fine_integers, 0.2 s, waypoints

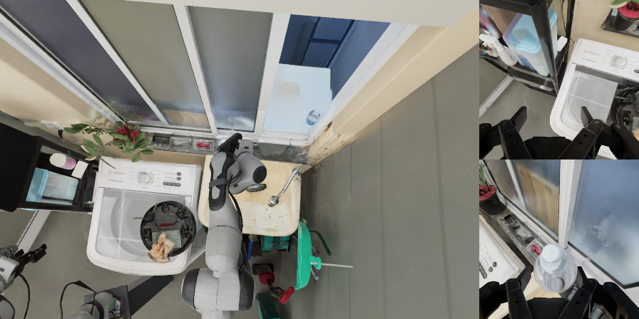R 625 -479 294, 63 28 -72, 42 -91 2, 77. L 350 384 385, 46 0 -89, -1 -100 -1, 88. Camera 261 -467 1496, 22 -5 -97, -23 -97 0
62456,-47873,29418,-27152,-6127,-11013,7712,35015,38447,38493,-30474,230,-7473,8779

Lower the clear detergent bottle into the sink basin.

62848,-48209,29314,-27131,-6267,-10973,1912,35017,38446,38497,-30474,229,-7475,8779
